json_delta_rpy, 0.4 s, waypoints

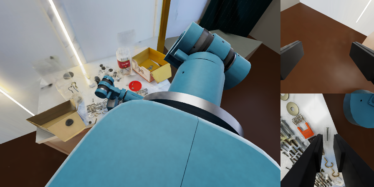R 366 -375 48, 1 0 -100, -37 93 0, 16. L 527 426 45, 74 2 -67, 0 -100 -3, 72. Base. Head -63 54. Camera 27 -56 841, 26 -52 -81, -89 -45 0

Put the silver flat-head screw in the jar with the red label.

{"right": {"position": {"x": -0.3, "y": 0.5, "z": -35.3}, "rotation": {"roll": -0.1, "pitch": 0.0, "yaw": -0.3}, "grip": 0.20}, "left": {"position": {"x": -0.1, "y": 0.2, "z": -0.3}, "rotation": {"roll": 0.0, "pitch": -0.1, "yaw": 0.0}}, "base": {"forward": -0.1, "left": 0.0, "turn_left": 0.0}, "head": {"pan": 0.1, "tilt": 0.0}}
